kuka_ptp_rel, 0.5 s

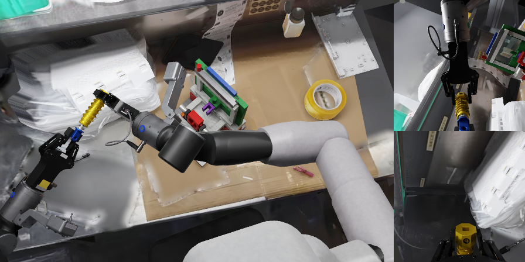R joints 54 13 -67 -105 122 -38 -57, 497 142 275, 76 49 -44, -31 -33 -89, 32. L joints -3 73 30 -92 12 -49 16, 443 232 261, 60 -80 9, -27 -31 -91, 16. Camera 108 61 1099, 29 -10 -95, -34 -94 0

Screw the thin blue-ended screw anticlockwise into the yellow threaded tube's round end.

R: PTP_REL {A1 -0.01, A2 0.02, A3 -0.07, A4 0.05, A5 -0.01, A6 0.02, A7 -0.07}
R: GRIP(0.0)
L: PTP_REL {A1 -6.18, A2 3.83, A3 10.85, A4 -3.14, A5 -67.16, A6 8.71, A7 -43.92}
L: GRIP(0.0)
